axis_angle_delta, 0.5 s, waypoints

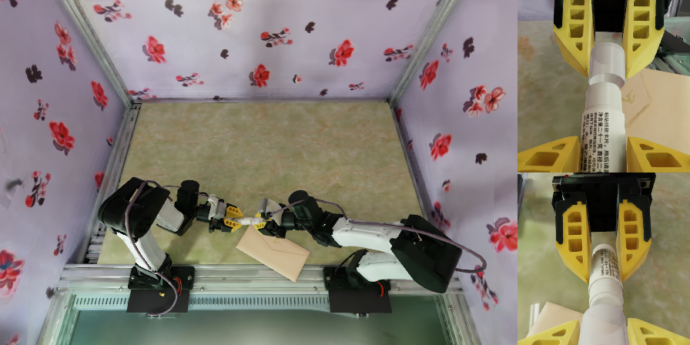R 154 1 95, 16 88 -46, 98 -18 0, 24. L 166 65 70, -15 -98 -14, -99 15 1, 24. Camera -160 -8 937, 50 1 -86, 0 -100 -1

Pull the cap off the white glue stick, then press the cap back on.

right position: 0.3 1.6 -0.2; rotation: 0.85 -0.53 0.01 0.9; gripper: 0.0
left position: -0.1 -1.3 0.8; rotation: -0.60 -0.77 -0.23 1.6; gripper: 0.0
